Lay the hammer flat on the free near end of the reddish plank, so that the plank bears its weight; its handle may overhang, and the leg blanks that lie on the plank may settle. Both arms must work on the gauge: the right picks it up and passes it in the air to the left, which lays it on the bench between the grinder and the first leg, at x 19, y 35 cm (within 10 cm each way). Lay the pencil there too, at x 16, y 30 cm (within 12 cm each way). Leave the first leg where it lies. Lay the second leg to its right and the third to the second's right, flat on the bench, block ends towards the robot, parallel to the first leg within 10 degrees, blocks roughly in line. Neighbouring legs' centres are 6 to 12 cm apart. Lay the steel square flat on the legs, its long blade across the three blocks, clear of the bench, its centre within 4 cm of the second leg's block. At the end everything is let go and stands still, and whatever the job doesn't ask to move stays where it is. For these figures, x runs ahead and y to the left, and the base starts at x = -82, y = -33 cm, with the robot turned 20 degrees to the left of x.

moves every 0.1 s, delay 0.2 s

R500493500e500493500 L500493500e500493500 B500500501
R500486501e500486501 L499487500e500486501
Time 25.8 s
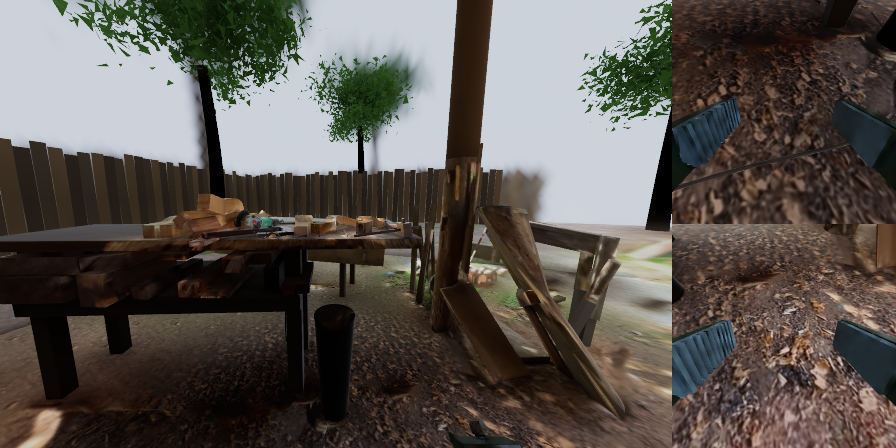C507 R603691398502565576600499499086e606659261 L405708384502567575600498499086e396662246 E500508

R500482501e500482501 L500483500e500482501
R500482501e500482501 L500483500e500482501
R499482501e500482500 L499483500e500482500
R499482500e500482500 L499483500e500482501
R500483500e500483500 L500483500e500482501
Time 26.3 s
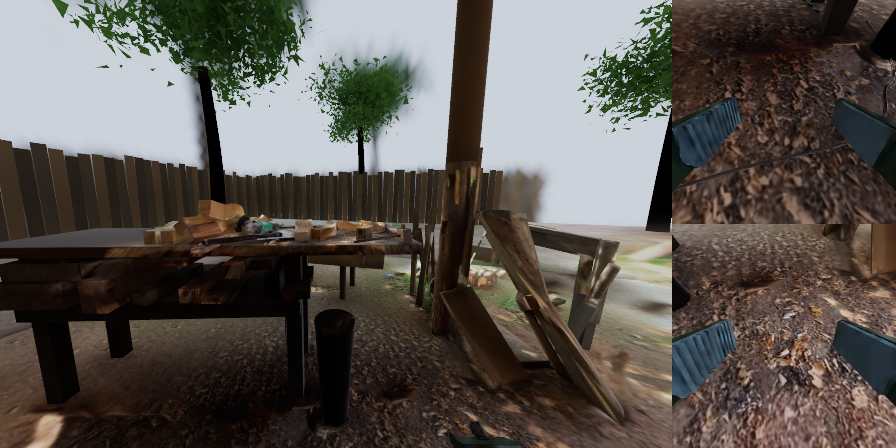C508 R604692397501565576600499499086e607661260 L405709382502566575600498499086e397663244 E500508

R500483500e500483500 L500483500e500483501
R500482500e500482500 L500483500e500482501
R500482500e500482500 L500483500e500482500
R500482500e500482500 L499483500e500482501
R500483501e500483500 L500482501e500483501
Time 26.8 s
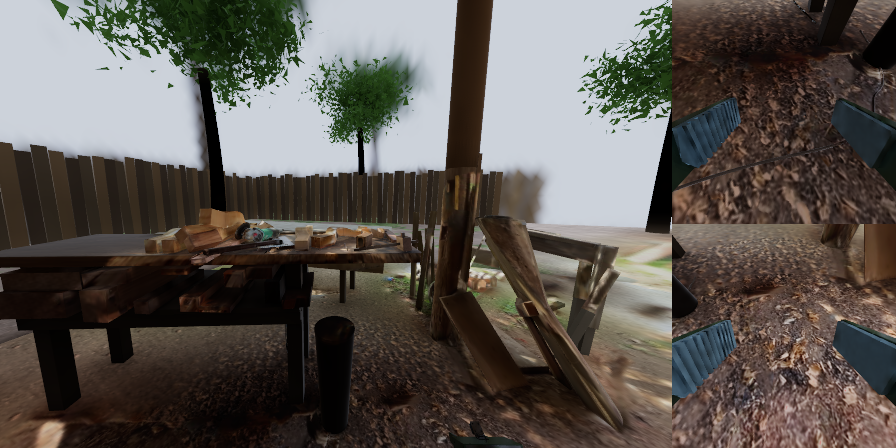C507 R603691398501565576600499499086e605660261 L404708383502566575600498499086e396662245 E500508

R500483501e500483500 L500482501e501483501
R500482500e500482500 L499483500e500482500
R500482500e500482500 L500483500e500482500
R500483500e500482500 L500483500e500482500
R500483500e500482500 L500483500e500482500
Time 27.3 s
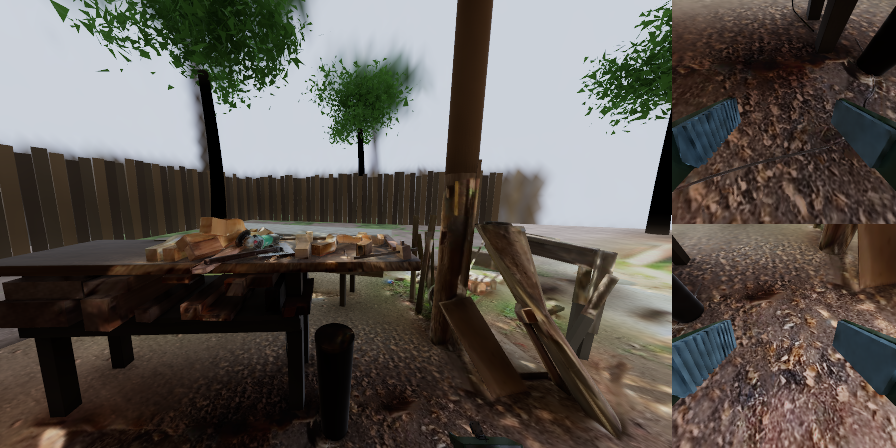C508 R604690394502565576600499498086e607659257 L405707380502567575600498498086e397661243 E500508

R500482500e500482500 L499482500e500482500
R500482500e500483500 L500482500e500483500
R500482500e500483500 L500483500e500483500
R500482501e500482500 L500483500e500482500
R500483501e500482500 L500482500e500482500
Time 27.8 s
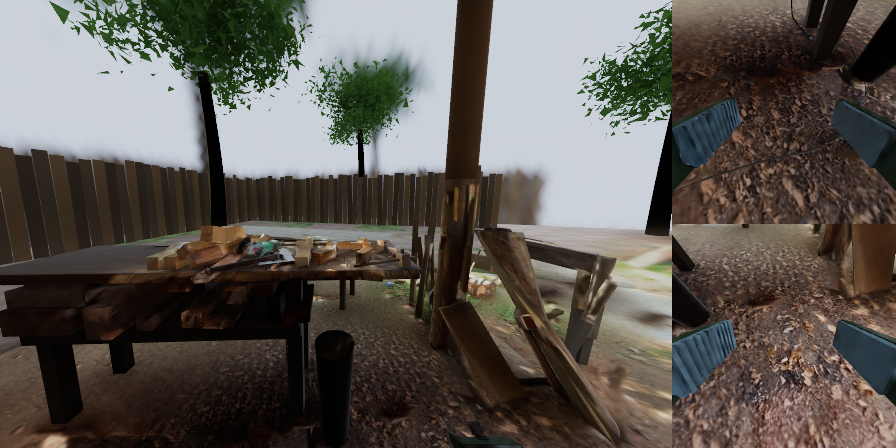C508 R605692397501565576600499499086e608661260 L406709382502566575600498499086e398663244 E500508

R499483500e500482500 L500483500e500482500
R499482500e500483500 L499483500e500482501
R500482500e500483500 L499482501e500483501
R500482500e500483500 L500483500e500482501
R500482500e500482500 L500483500e500482500
